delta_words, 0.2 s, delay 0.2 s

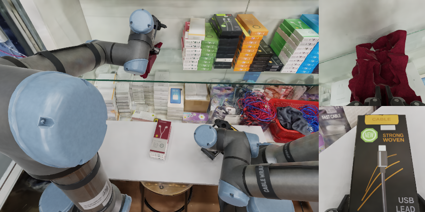R 263 750 403, 39 85 35, 66 0 -75, 88. L -69 456 754, -3 75 66, 94 25 -24, 10. Camera 773, -1 75 66, 100 2 0

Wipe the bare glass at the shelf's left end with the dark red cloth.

R right 0 L right 20 up 1 away 1 cw 2 close 10
